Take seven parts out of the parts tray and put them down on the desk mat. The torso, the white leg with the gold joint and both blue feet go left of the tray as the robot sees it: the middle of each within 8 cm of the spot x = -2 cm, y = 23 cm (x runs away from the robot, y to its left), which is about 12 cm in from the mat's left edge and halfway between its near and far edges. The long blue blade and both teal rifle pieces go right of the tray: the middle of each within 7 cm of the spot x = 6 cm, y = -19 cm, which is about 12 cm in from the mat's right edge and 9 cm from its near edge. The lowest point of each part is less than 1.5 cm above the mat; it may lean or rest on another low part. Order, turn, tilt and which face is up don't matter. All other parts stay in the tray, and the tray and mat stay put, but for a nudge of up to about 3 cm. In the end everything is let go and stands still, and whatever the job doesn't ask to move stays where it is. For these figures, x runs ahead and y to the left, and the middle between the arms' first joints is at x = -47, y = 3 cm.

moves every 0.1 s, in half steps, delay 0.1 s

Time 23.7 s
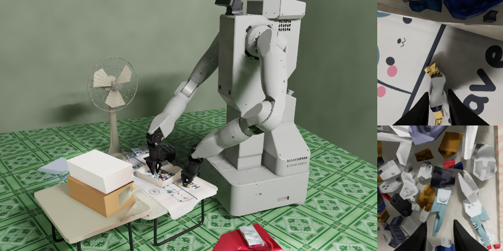C520 R454735691500600500422501438027e503643780 L496734659469594515543500590025e585621597

R501500496500500500495 L499476502
R493484502500500500495 L497454501
R486470503500500500495 L494438494
R484452498499500502495 L491428490
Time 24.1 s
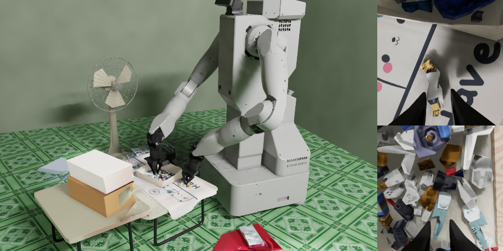C520 R456734690502600500422501437019e503643780 L497730660471594516544499590027e586620596

R478442501501502503495 L493428491
R482454504501502503495 L498456495
R485468505501502503495 L499482496
R491482507501502503495 L499498496
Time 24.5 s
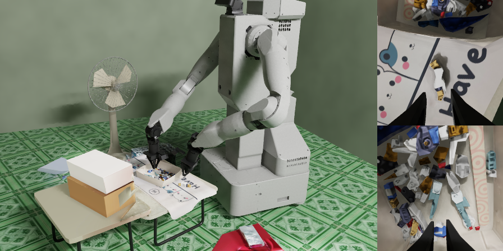C520 R454724688501600500422501437012e500641782 L495719659469594515543499590027e588616593

R495486509502502501495
R495486509500502500495
R495486509
R493488508 Le491492497
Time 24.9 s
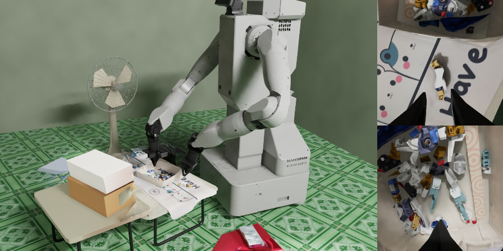C520 R454721688501600500422501437000e499640783 L496719659469594515543499590027e588616593

R491492507 Le491492497
R491496507 L495496496
R494498506 L491496497
R494500506
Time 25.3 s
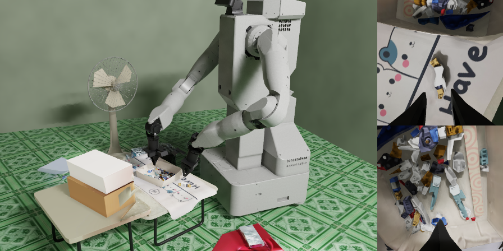C520 R454720688501600499422501437000e499640783 L496719659470594515543499590027e587615592

R494498506 L504502501
R494500506 L504502501
R494500506
R497500503
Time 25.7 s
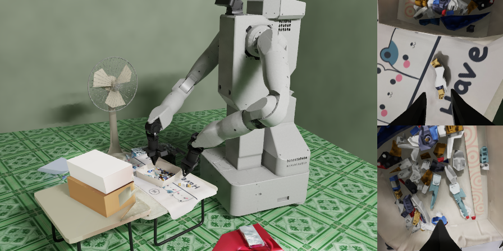C520 R454720689501600500422501437000e499640784 L496719659470594515543500590027e587615592

hold
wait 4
R508522503500508500523
R516542504500516500523
R524550504500518500516
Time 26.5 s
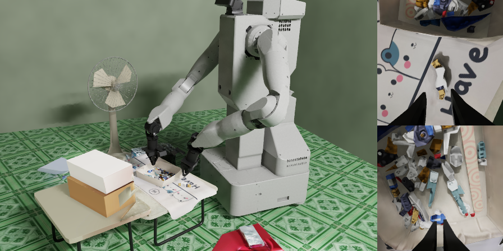C520 R452721690499600499419499441014e499640784 L496719659469594515543500590027e587615592

R535550504501514496500
R529538496501506496500
R513528492
R503520492
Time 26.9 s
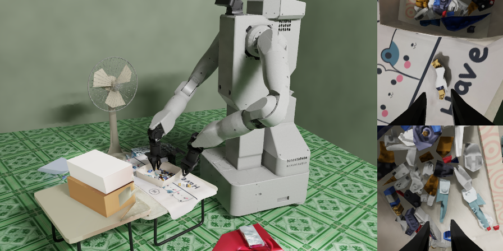C520 R456730692500600501415501448022e504643783 L496719659469594515543500590027e587615592

R504516495
R506514494
R506514494
R508516494
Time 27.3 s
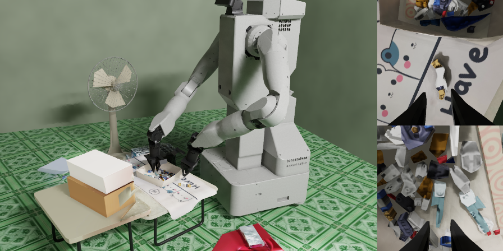C520 R455732692500600501414500448022e504644781 L496719659469594515543500590027e587615592

R510518495
R510514495
R509508493
R509502493
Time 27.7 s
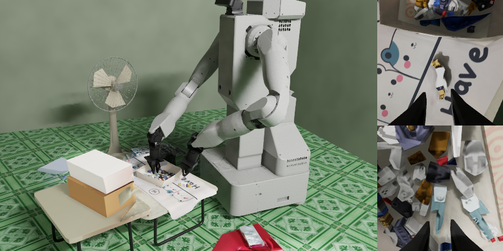C520 R455734692500600501414500448022e505644780 L496719659469594515543500590027e587615592

R509502493
R506502494
R506502494
R506502494
R505502498
hold
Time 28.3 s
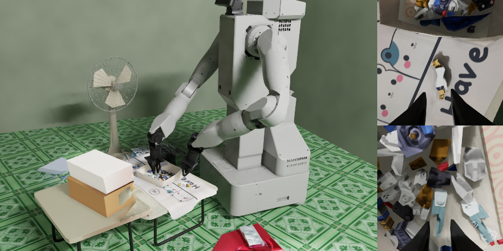C520 R456734691500600501415500448022e505644780 L496719659469594515543500590027e587614592

hold
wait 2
R500500500500500500495
R498500499500500500495
R498500499500500500495
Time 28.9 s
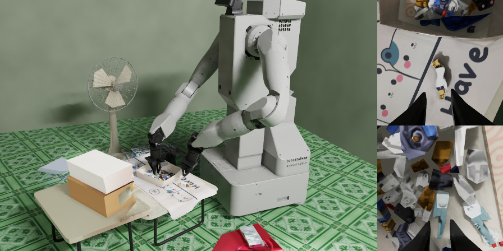C520 R456735691500600501415501448019e505644780 L496719659469594515543500590027e587614592

R500500500500500500495
R500498500500500500495
R500498500500500500495
R498500499500500500495
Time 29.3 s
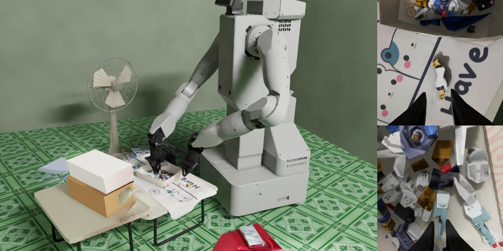C520 R456735691500600501415501448012e505644780 L496719659469594515543500590027e587614592

R498500499500500500495
R500500500500500500495
R500500500500500500508
R497486501
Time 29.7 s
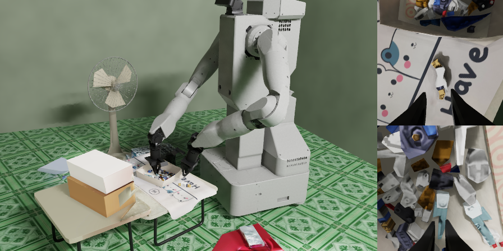C520 R456735691500600501415501448011e505644780 L496719659469594515543500590027e587614592

R492470504
R491452501
R486442503
R485440505
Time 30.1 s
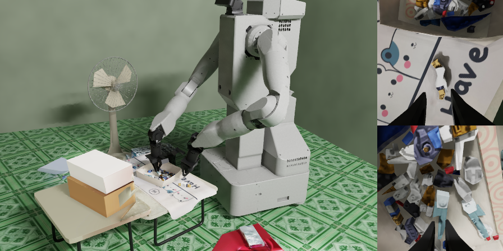C520 R457729689502600500415502447011e504643781 L496719659469594515543500590027e587614592

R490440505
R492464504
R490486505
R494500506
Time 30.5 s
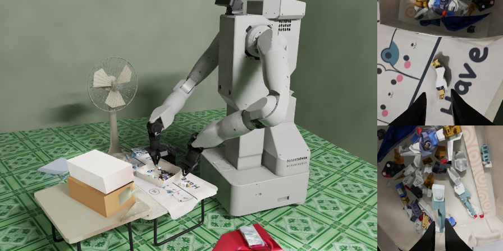C520 R456719689502600500415501447009e501641785 L496719659469594515543500590027e587614592

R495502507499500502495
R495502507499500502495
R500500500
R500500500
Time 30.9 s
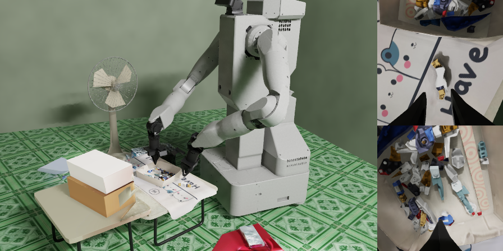C520 R455720690501600500415500447000e501641785 L496719659469594515543500590027e587614592

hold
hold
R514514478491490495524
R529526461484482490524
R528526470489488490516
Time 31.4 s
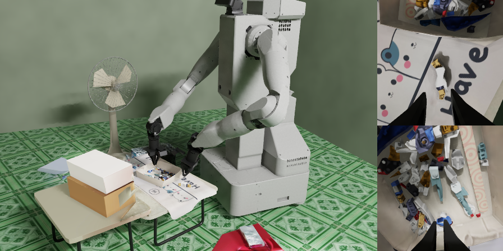C520 R455721688502600496417499444014e501641785 L496719659469594515543500590027e587614592

R535524468489486490500
R527520467485484488500
R520516473486486491500
R511520487493494495500
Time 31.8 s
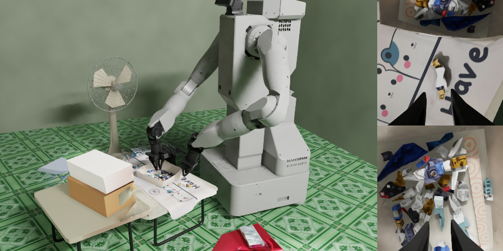C520 R461726683510599488424500435023e503643782 L496719659469594515543500590027e587614592

R506522494
R506522496
R506518494
R505512493
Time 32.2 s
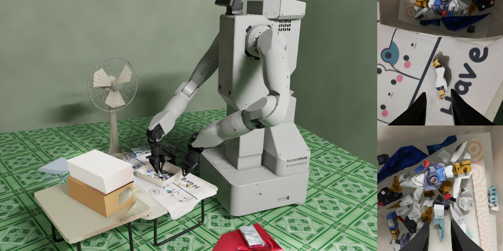C520 R461729682511599487424500435023e504644781 L496719659469594515543500590027e587614592

R505512493
R504514495
R506516496
R506510496
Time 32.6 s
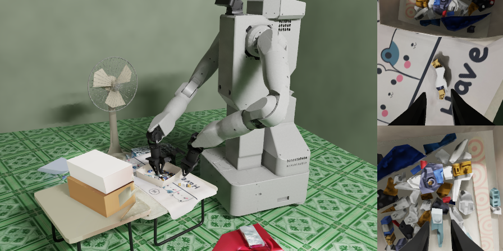C520 R460731682511599487424499435023e505644779 L496719659469594515543500590027e587614592

R506504496
R504500495
R504500495
R504500495
R504500495
R504500495
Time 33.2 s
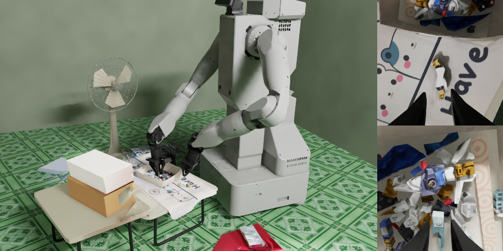C520 R461732682511599487424500435023e505644779 L496719659469594515543500590027e587614592

R503500497
hold
hold
hold
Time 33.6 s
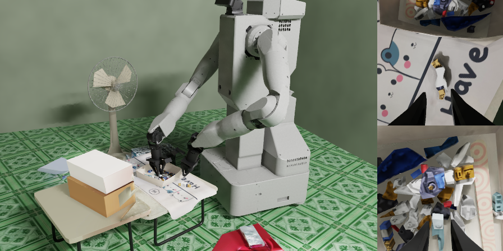C520 R461732682511598486424500435023e505644779 L496719659469594515543500590027e587614592

R499502502500500500495
R499504502500500500495
R499502502500500500494
R501502503500500500494
R500500500500500500494
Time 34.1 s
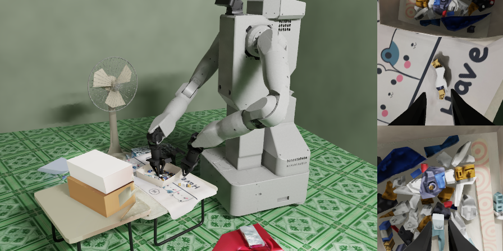C520 R461733682511598486424499435016e506645779 L496719659469594515543500590027e587614592

R500500500500500500495
R500500500500500500495
R500500500500500500495
R500500500500500500495
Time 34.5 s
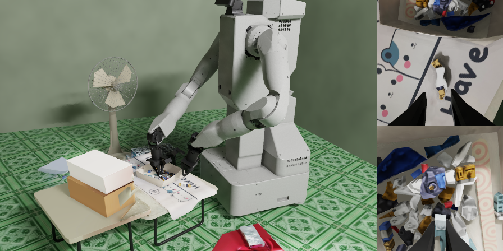C520 R461733682511598486424499435011e506645779 L496719659469594515543500590027e587614592

R500500500500500500507
R499488502 L501498498511500510500
R499476502 L504496495522498521500
R491458514 L512496483523498525500
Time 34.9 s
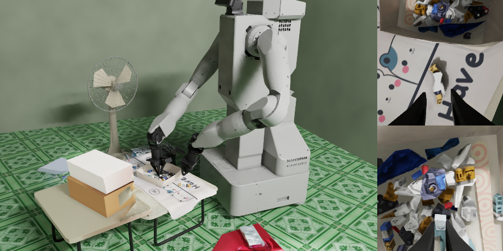C520 R462732681511598486425499434012e505644779 L494718660464591521543496590027e588614591

R477448530 L522502480524500523500
R462450552 L522502487519502511500
R454450562 L517502487513502498500
R467468545 L507502492506500496500
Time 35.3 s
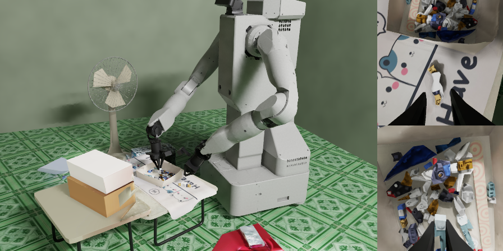C520 R460723686512598486425500433012e503643785 L498717658454582535544487589027e596611589

R478488539503496503500 L483498505500494500500
R483498541505490504500 L469498521500488500500
R483498553505486504500 L455500543502486501500e477542528
R471494568504486506500 L446502561502486501500e470552536
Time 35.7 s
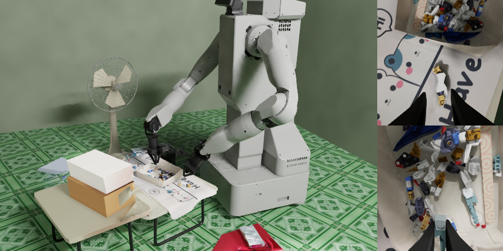C520 R457720693512598487428500430012e501641793 L494717657453582532539487591027e595612590

R459496585506486508500 L450508567503488499500
R458496589507486509500 L454508569503488497500
R464496583506486508500 L448506562503486499500
R471496577504486506500 L443502558502486501500
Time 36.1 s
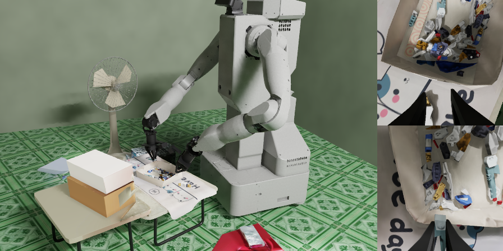C520 R451720709509599492437499423012e499637804 L482717669449582527528486595027e587622597

R471496577504486506500 L442502562502486501500
R467496582506486508500 L445504563500486500500
R465494581506486508500 L447504564501488498500
R465498579506486508500 L447502566503488499500
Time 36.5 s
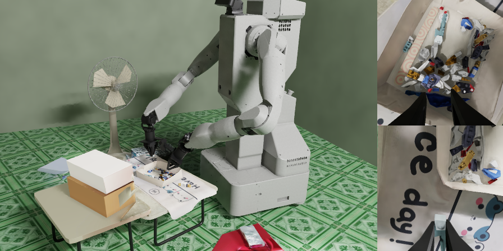C520 R448720721507600494444499417012e498634812 L472717677447582521519487597027e580628605

R465502579506486508500 L442502562502486501500
R468504578506486506500 L444502561502486501500
R475518559504488506500 L445504563502486501500e464544570
R479530541504490506500e509504510 L445506565502486501500e463542574
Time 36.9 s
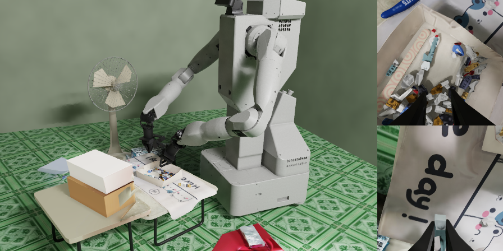C520 R442722736502600498454499411012e498630820 L460717687444582515507487599027e571636617

R484538533503492503500e509510499 L449508565503486499500
R497526514 L472508547503494499500
R505520504 L472514526503494499500
R501514498 L467524499500492500500
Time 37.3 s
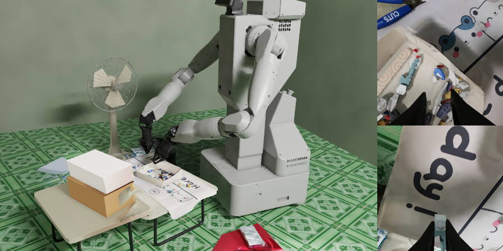C520 R440727741501600499457500410012e499630821 L453719696444582513502486599027e565641626

R499512497 L465528492498490499500
R497510501 L473518503500494500500
R499506502 L483512517
L491512518
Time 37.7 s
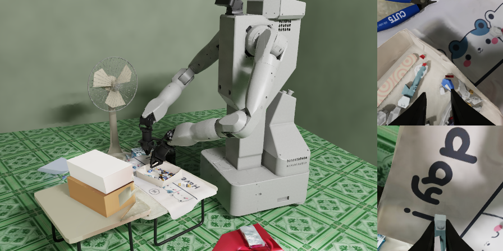C520 R440729741501600499457500410012e499631820 L448724694444582509496487599027e562642631

L498516512
L499516510
L500516511
L500514513
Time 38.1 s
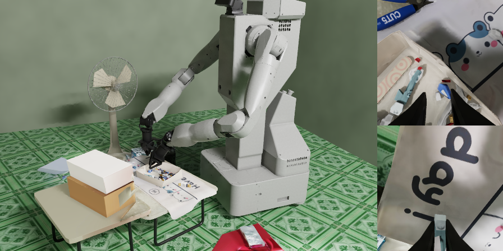C520 R440729741501600499457500410012e499631820 L447726695444582509495486599027e561643633

L501514515
L502512511
L503506510
L502502507
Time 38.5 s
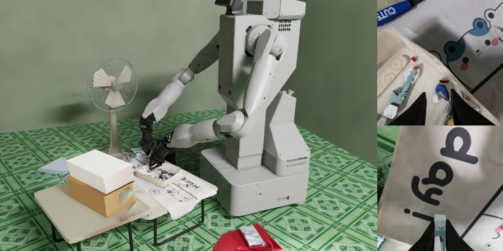C520 R440729740501600499457500410012e499631820 L447728696444582509495486599027e561643634

L500500506
L501500504
L501500504
L501502504
L501500504
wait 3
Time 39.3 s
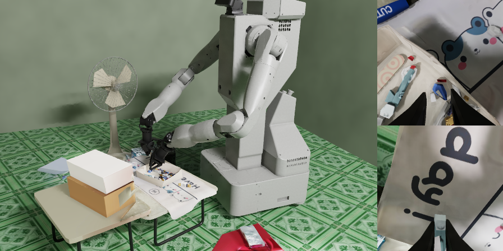C520 R440729741501600499457500410012e499631820 L447728697444582509496486599027e561644635

R500506500 L492510499498508499500
R500510500 L484518498496514501500
R500510500 L483516494494512500500
R501512498 L483506494497506501500
R501514498 L489502496
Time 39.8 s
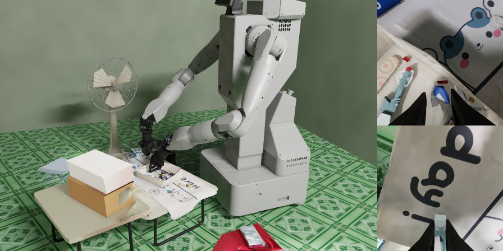C520 R439731741501600499457500410012e500632819 L446732697445582512503488599027e559643635

R500514500 L494506498
R503516499 L498510499
R502510501 L498506499
R502508501 L498506499
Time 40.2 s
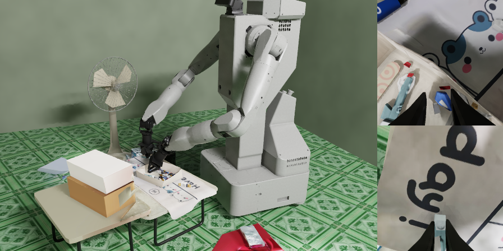C520 R439733741500600499457500410012e500632818 L445733697444582512503488599027e558643636

R501508498 L498508499
R499506497 L498508499
L499504497
hold
